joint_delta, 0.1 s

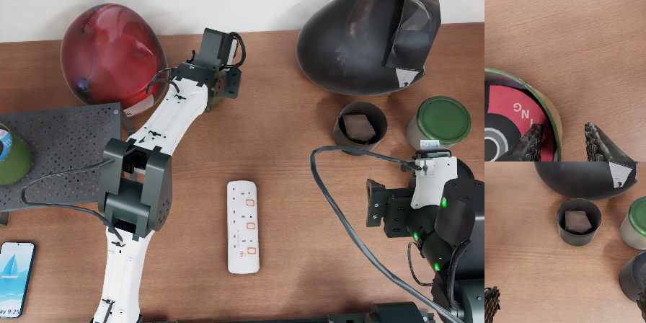R joints 1 41 57 -57 0 0, 226 -245 292, 77 0 -64, 1 -100 0, 91. L joints -21 141 116 -32 -4 -4, 573 43 77, 55 -15 -82, -27 -96 -1, 32. Camera 42 10 909, 36 0 -93, -4 -100 -1

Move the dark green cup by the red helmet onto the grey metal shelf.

R500500500500500500501 L504501503499501495501
